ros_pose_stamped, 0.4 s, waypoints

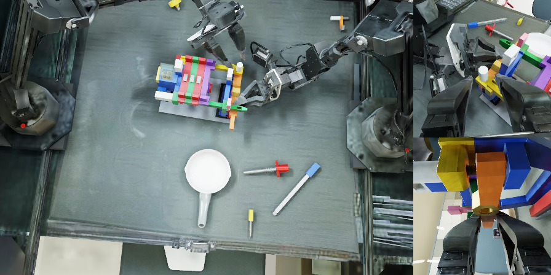R 44 -70 90, -46 89 -1, 1 0 -100, 18. L 135 -58 146, -68 -55 -49, -63 78 0, 31. Camera -272 -11 1031, 23 1 -97, 7 -100 0
right_pose: {position: {x: 0.0439, y: -0.0699, z: 0.0896}, orientation: {x: -0.688, y: -0.171, z: 0.164, w: 0.686}}
right_gripper: {position: 0.0178}
left_pose: {position: {x: 0.1352, y: -0.0580, z: 0.1459}, orientation: {x: 0.287, y: -0.814, z: 0.168, w: 0.476}}
left_gripper: {position: 0.0311}

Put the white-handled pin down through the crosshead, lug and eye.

right_pose: {position: {x: 0.0438, y: -0.0679, z: 0.0876}, orientation: {x: -0.693, y: -0.160, z: 0.148, w: 0.687}}
right_gripper: {position: 0.0000}
left_pose: {position: {x: 0.1466, y: -0.0492, z: 0.1559}, orientation: {x: 0.283, y: -0.817, z: 0.170, w: 0.472}}
left_gripper: {position: 0.0315}
